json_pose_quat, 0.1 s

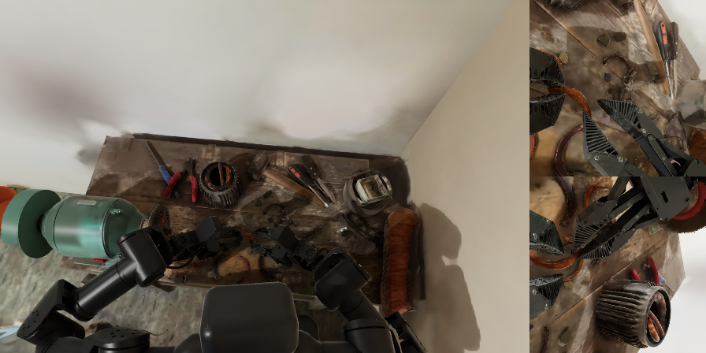R 346 -8 90, 45 68 -58, 83 -55 0, 23. L 354 45 71, 30 -65 -70, -91 -41 0, 8. Camera 62 -35 1154, 42 -1 -91, -3 -100 0
{"right": {"position": [0.346, -0.008, 0.090], "rotation": [0.218, -0.784, -0.420, -0.401], "gripper": 0.023}, "left": {"position": [0.354, 0.045, 0.071], "rotation": [0.209, 0.774, -0.500, 0.327], "gripper": 0.008}}

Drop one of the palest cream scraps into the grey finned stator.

{"right": {"position": [0.348, -0.052, 0.108], "rotation": [0.201, -0.800, -0.388, -0.410], "gripper": 0.028}, "left": {"rotation": [0.209, 0.774, -0.500, 0.326], "gripper": 0.000}}
